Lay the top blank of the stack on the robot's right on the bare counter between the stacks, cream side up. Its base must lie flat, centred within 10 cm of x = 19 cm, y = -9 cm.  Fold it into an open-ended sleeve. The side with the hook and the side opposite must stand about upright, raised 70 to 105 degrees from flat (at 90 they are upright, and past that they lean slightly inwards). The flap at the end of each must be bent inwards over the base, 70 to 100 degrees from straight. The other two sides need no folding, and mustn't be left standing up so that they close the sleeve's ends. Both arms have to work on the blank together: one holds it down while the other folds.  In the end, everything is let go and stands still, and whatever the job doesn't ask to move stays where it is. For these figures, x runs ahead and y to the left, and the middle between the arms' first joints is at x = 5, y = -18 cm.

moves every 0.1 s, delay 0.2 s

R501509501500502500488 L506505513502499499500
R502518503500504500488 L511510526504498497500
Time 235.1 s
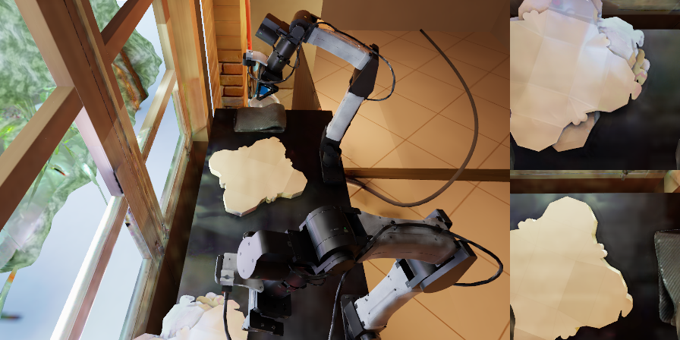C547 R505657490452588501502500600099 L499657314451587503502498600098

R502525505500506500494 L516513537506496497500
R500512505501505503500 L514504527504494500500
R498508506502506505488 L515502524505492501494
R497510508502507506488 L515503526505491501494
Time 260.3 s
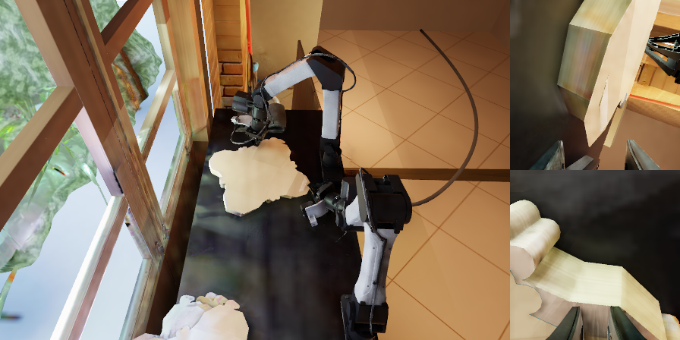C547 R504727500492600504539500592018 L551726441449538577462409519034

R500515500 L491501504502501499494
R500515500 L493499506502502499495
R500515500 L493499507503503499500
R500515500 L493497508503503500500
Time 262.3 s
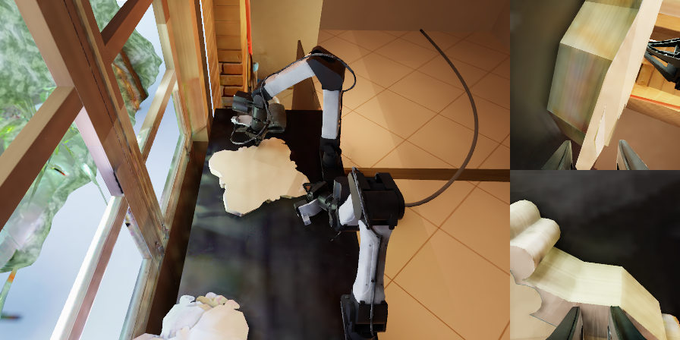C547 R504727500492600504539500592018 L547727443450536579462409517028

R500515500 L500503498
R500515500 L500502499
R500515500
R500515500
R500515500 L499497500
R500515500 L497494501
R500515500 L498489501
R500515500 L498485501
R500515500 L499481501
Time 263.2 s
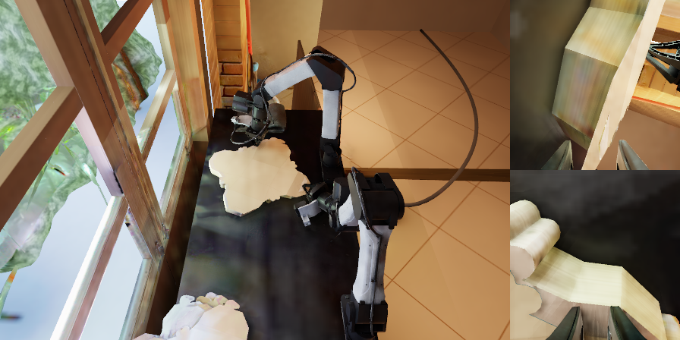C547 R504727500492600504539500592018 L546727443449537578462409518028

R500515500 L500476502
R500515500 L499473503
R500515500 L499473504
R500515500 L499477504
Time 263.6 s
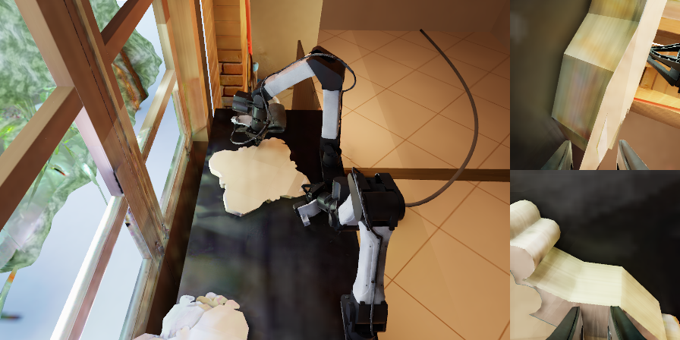C547 R504727500492600504539500592018 L546726442449538578462410519028

R500515500 L499478504
R500515500 L499479505501500500473
R500515500 L499478505502501500473
R500515500 L499478506503500500489
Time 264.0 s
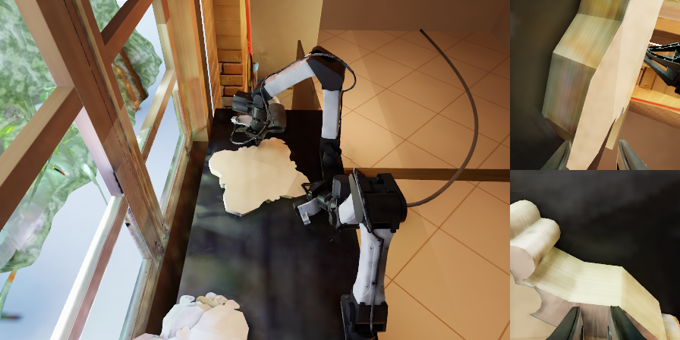C547 R504727500492600504539500592018 L546725442449539577462410521020

R500514500 L500490503
R500514500 L501492503
R500515500 L501491503
R500515500 L501485503
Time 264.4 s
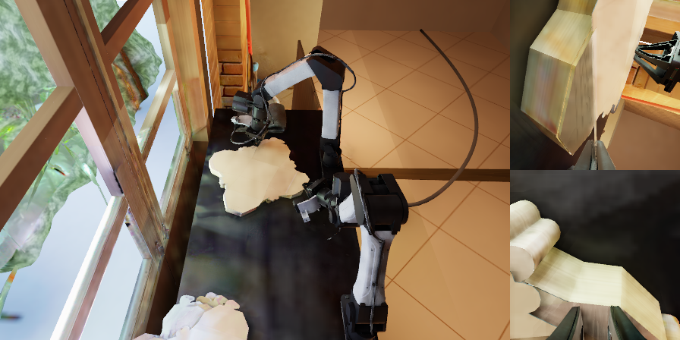C547 R504727500492600504539500592018 L545722442449537578462409518002

R500515500 L501480503
R500515500 L504473501
R500515500 L508468501
R500515500 L507473501
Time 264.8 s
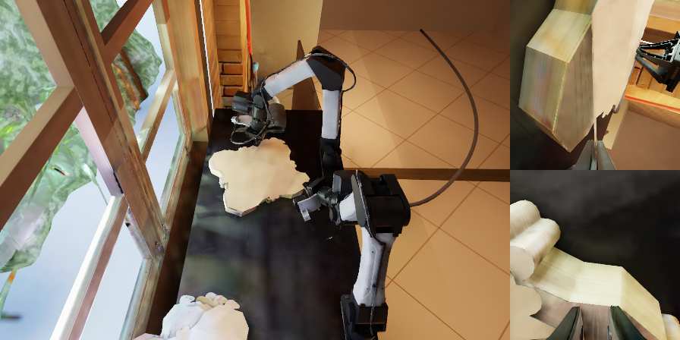C547 R504727500492600504539500592018 L545719442449539577462410521002

R500515500 L505480503503500500500
R500515500 L504488503503500500500
R500515500 L504491503503500500500
R500515500 L504489504504500500500
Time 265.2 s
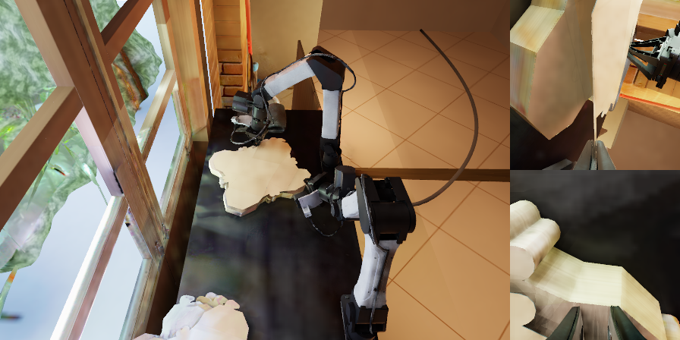C547 R504727500492600504539500592018 L545715441449540576462410522002

R500515500 L504489504504500500500
R500515500 L503489504504499500500
R500515500 L502489504504499500500
R500515500 L499490503504499500500
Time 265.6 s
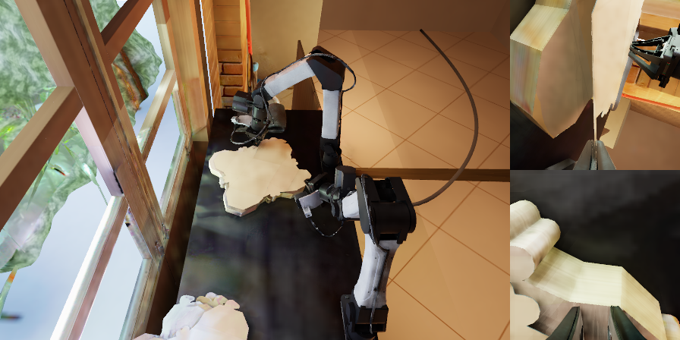C547 R504727500492600504539500592018 L546715441450540577462410522002

R500515500 L498493501503498499500
R500515500 L498495501
R500515500 L498496501
R500515500 L498498501
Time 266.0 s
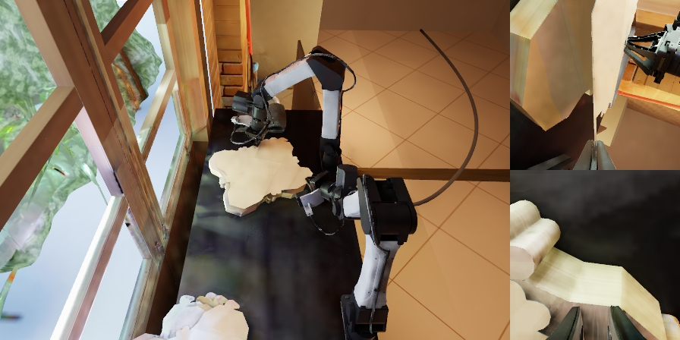C547 R504727500492600504539500592018 L547713442450538578462410520002

R500515500
R500515500
R500515500
R500515500
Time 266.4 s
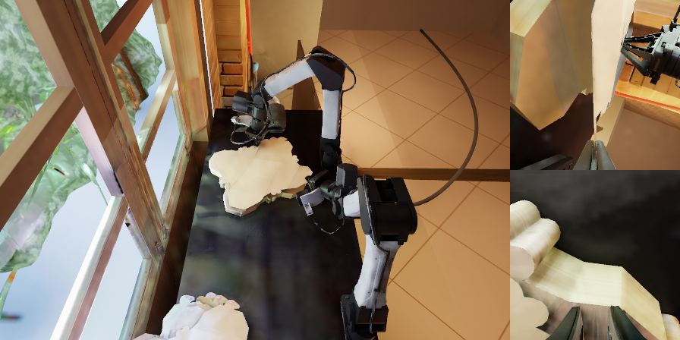C547 R504727500492600504539500592018 L547713442450538578461410519002

R500515500 L500500485500502501500
R500515500 L502500470500504501500
R500515500 L503502463500504501500
R500515500 L503504459499508501500
R500515500 L503506460498511501500
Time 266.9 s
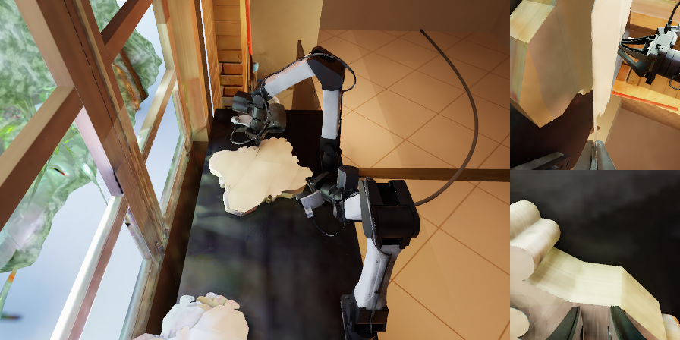C547 R504727500492600504539500592018 L547711436449536578461409517002

R500515500 L502508464497511501500
R500515500 L499507464498513501500
R500515500 L500507463498516501500
R500515500 L501509466497515501500
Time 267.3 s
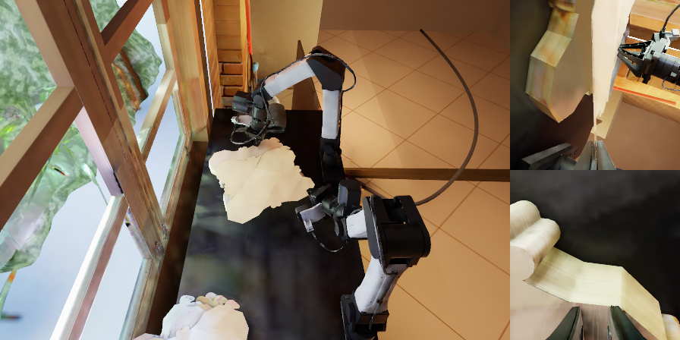C547 R504727500492600504539500592018 L546710425454536581462409518002

R500515500 L501508466498518501500
R500515500 L502508466498521501500
R500515500 L504511469497520501500
R500514500 L506510468497522501500
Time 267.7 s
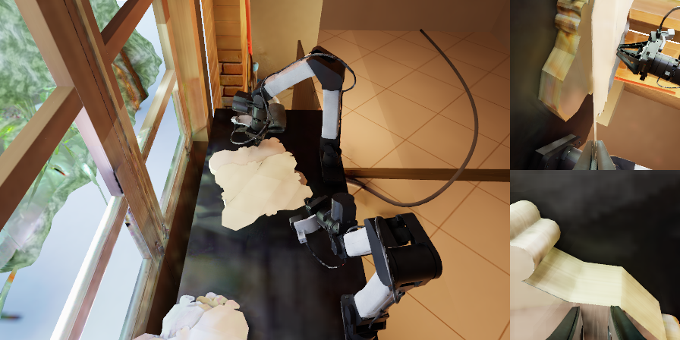C547 R504727500492600504539500592018 L541709413461536585463410521002

R500514500 L508512467496526501500
R500514500 L508516469495523500500
R500514500 L510519467494526500500
R500514500 L513522465493531499500
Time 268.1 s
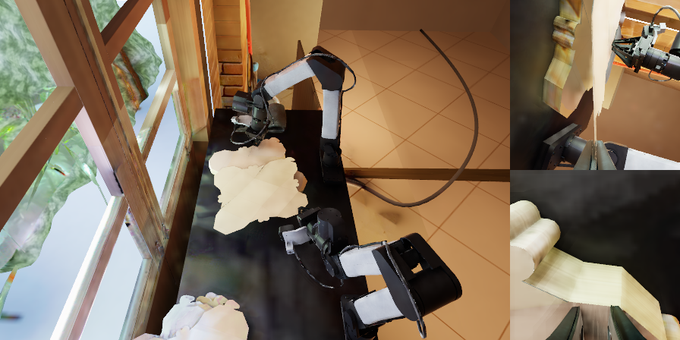C547 R504727500492600504539500592018 L536707404468532589467408521002

R500514500 L515522468493527498500
R500514500 L518521467492530495500
R500514500 L521518468492535493500
R500514500 L516513473494530493500
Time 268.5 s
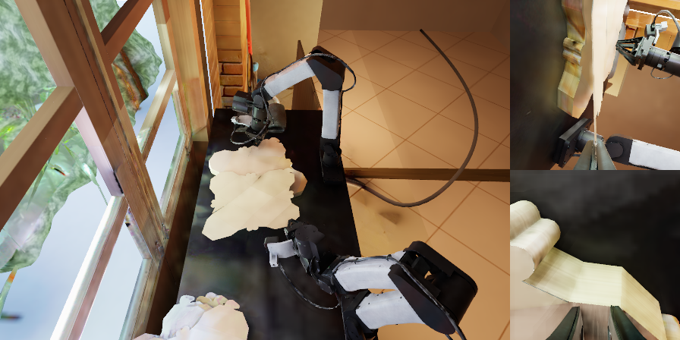C547 R504727500492600504539500592018 L530708393479534592472408528002

R500514500 L516510471495531492500
R500514500 L522515467494535489500
R500514500 L522514471495529488500
R500514500 L523511467497529487500
